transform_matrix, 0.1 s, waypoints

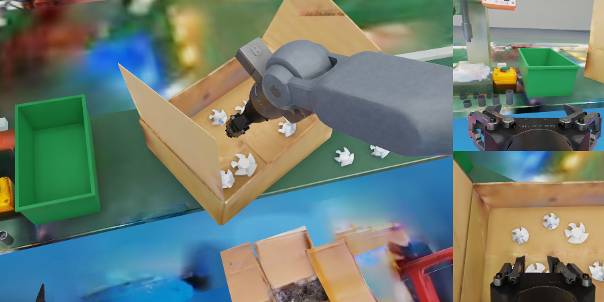R 616 -261 134, 34 15 -93, 44 -90 1, 38. L 411 203 74, 94 -16 -31, -16 -99 3, 103. Camera 157 -76 850, 49 -18 -85, -25 -97 6
right matrix: 0.831 0.442 0.336 0.616 0.416 -0.897 0.151 -0.261 0.368 0.014 -0.930 0.134; gripper: 0.038
left matrix: 0.311 -0.162 0.936 0.411 -0.022 -0.986 -0.163 0.203 0.950 0.031 -0.310 0.074; gripper: 0.103

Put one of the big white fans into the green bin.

right matrix: 0.762 0.616 0.199 0.595 0.601 -0.788 0.134 -0.283 0.240 0.018 -0.971 0.108; gripper: 0.076
